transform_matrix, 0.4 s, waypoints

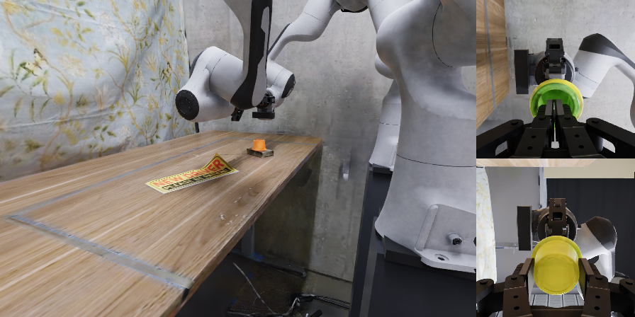R 482 -140 222, 0 100 0, -100 0 0, 39. L 481 -75 221, 0 -100 0, 1 0 100, 1. Camera 119 753 254, 41 -88 -25, -91 -42 0
right matrix: 0.003 -1.000 -0.002 0.482 0.002 -0.002 1.000 -0.140 -1.000 -0.003 0.002 0.222; gripper: 0.039
left matrix: 1.000 0.014 0.004 0.481 0.004 -0.004 -1.000 -0.075 -0.014 1.000 -0.004 0.221; gripper: 0.001

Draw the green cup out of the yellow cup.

right matrix: 0.001 -1.000 -0.002 0.482 0.003 -0.002 1.000 -0.141 -1.000 -0.001 0.003 0.221; gripper: 0.000
left matrix: 1.000 0.001 0.007 0.481 0.007 -0.002 -1.000 -0.084 -0.001 1.000 -0.002 0.221; gripper: 0.000
